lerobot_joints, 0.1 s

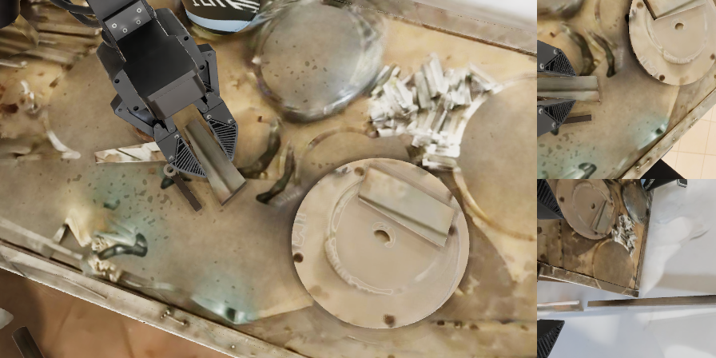R joints 59 -8 -45 -159 -26 43 33, 262 -326 162, 77 23 -60, 28 -96 -1, 103. L joints -81 37 -107 -88 19 3 -60, 391 64 22, -27 -34 -90, -79 61 0, 27. Camera 222 -151 707, 23 21 -95, 35 -93 -12
{"right_j1.pos": 58.9, "right_j2.pos": -7.5, "right_j3.pos": -45.0, "right_j4.pos": -159.1, "right_j5.pos": -25.8, "right_j6.pos": 42.9, "right_j7.pos": 33.4, "right_grip.pos": 100, "left_j1.pos": -80.8, "left_j2.pos": 37.2, "left_j3.pos": -106.7, "left_j4.pos": -87.7, "left_j5.pos": 19.1, "left_j6.pos": 3.2, "left_j7.pos": -59.8, "left_grip.pos": 26}

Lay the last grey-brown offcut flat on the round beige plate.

{"right_j1.pos": 58.9, "right_j2.pos": -7.5, "right_j3.pos": -45.0, "right_j4.pos": -159.1, "right_j5.pos": -25.8, "right_j6.pos": 42.9, "right_j7.pos": 33.4, "right_grip.pos": 100, "left_j1.pos": -83.2, "left_j2.pos": 38.8, "left_j3.pos": -106.0, "left_j4.pos": -91.5, "left_j5.pos": 20.4, "left_j6.pos": 5.4, "left_j7.pos": -61.2, "left_grip.pos": 13}
